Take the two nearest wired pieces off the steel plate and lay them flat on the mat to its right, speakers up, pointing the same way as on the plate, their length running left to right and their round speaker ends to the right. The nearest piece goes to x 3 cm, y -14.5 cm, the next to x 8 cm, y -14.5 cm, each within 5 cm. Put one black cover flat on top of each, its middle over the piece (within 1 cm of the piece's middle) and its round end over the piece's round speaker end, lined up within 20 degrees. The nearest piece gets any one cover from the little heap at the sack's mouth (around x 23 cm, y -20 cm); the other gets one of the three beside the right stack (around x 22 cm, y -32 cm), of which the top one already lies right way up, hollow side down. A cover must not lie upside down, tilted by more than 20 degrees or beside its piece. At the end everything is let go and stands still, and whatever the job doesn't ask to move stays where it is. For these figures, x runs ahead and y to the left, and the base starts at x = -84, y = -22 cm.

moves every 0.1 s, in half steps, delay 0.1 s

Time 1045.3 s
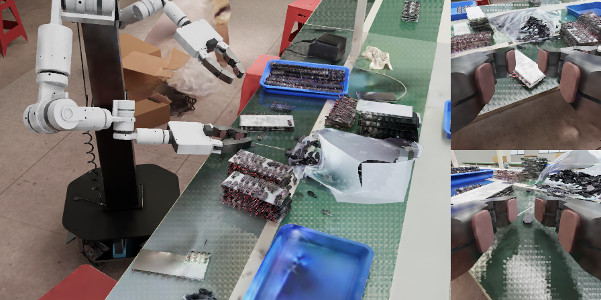C534 R517775676593522528528503404037e368703596 L508739730566546441432504427047e379726843 E500528

R502504498
R502504498
R502504500
R500504500
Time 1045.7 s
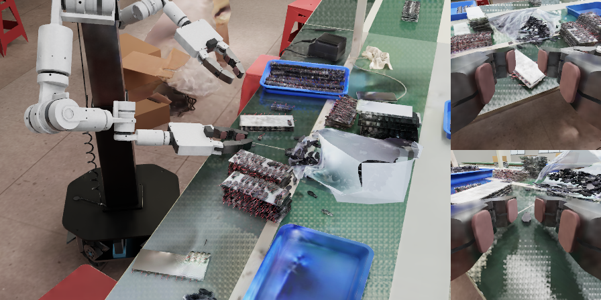C534 R517775676593522528528503404037e368704596 L508739730566546441432504427047e379726843 E500528

R500504500
R500504500
R500504500
R500504500
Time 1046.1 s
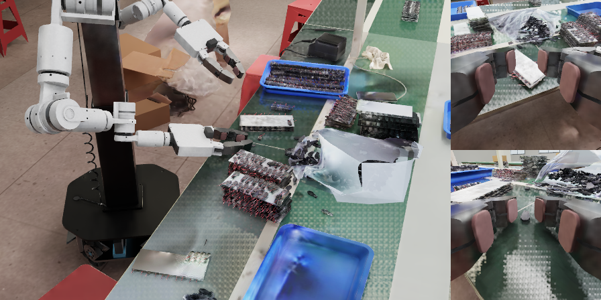C534 R517776675593522528528503404037e368704596 L508739730566546441432504427047e379726843 E500528

R502504500
R500506500
R500506500
hold
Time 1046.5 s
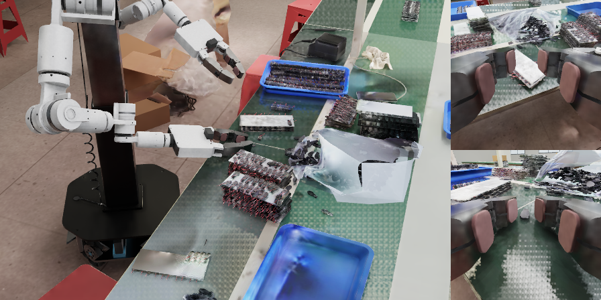C534 R518777675593522528528503404037e369704596 L508739730566546441432504427048e379726843 E500528

Re491502507
Re491502507
hold
hold
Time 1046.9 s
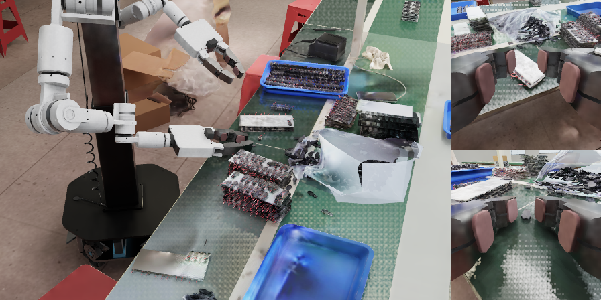C534 R518777676593522529529503404037e368705597 L508739730566546441432504427046e379726843 E500528

hold
hold
hold
hold
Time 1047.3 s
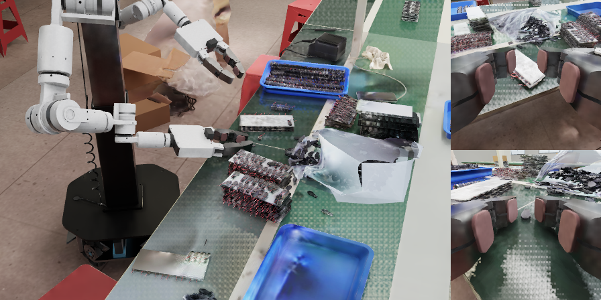C534 R518777676593522528529503404037e368705597 L508739730566546441432504427046e379726843 E500528

hold
hold
hold
hold
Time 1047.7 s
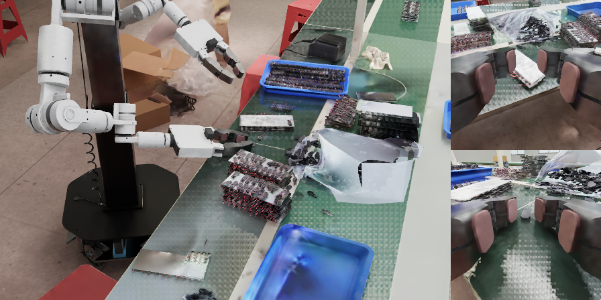C534 R518777676593522528529503404037e368705597 L508739730566546441432504427047e379726843 E500528

hold
hold
hold
hold
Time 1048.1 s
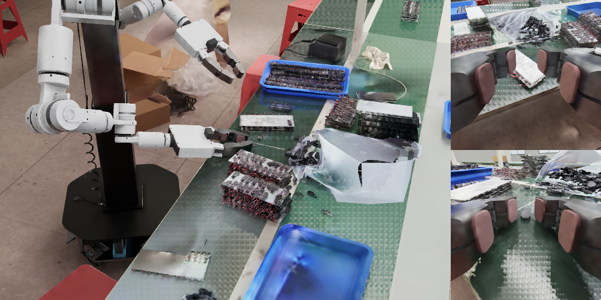C534 R518777676593522528529503404037e368705597 L508739730566546441432504427046e379726843 E500528

hold
hold
hold
hold
